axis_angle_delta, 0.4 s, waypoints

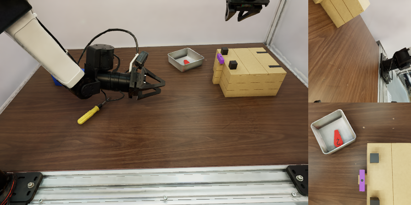R 386 -227 255, 53 6 -85, 2 -100 -6, 33. L 263 4 95, 2 -98 -21, -54 -18 82, 63. Camera -215 10 454, 75 1 -66, -1 -100 -3

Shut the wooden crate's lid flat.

right position: 0.7 0.1 -6.9; rotation: 0.01 1.00 0.04 23.3; gripper: 3.2
left position: 0.0 0.0 0.0; gripper: 6.2
